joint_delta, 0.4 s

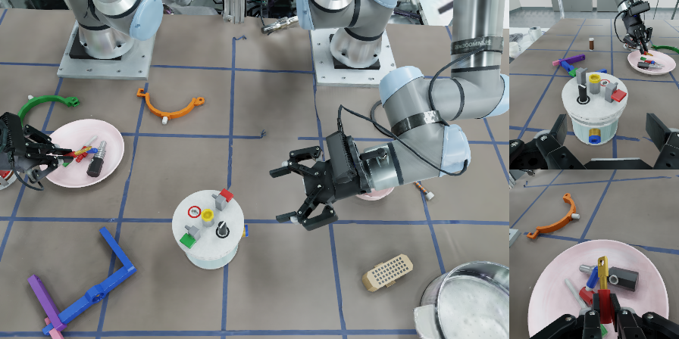R joints 59 -67 108 -89 -73 -144, 421 -378 62, -40 59 -70, 91 34 -23, 15. L joints -81 -111 -111 -55 26 98, 580 85 192, 9 -89 -44, -99 -10 1, 88. Camera 876 14 801, -50 5 -86, 1 100 5

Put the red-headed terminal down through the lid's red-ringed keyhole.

R502497499500507480485
